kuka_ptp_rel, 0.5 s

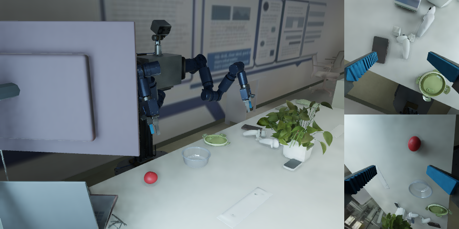R joints 166 -123 109 98 -57 -136 -100, 506 -407 272, 36 -2 -93, -87 36 -35, 92. L joints -129 -108 96 -108 29 130 -16, 547 432 207, 29 12 -95, 39 -92 0, 92. Torso joints 556. Base. Camera 1391 -1149 783, -67 65 -34, 70 72 0

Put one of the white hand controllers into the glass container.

R: GRIP(91.7)
L: PTP_REL {A1 4.57, A2 0.65, A3 1.88, A4 0.67, A5 -0.26, A6 -6.42, A7 -3.10}
SET_base({forward 0.9, left 0.3, turn_left 0.00})
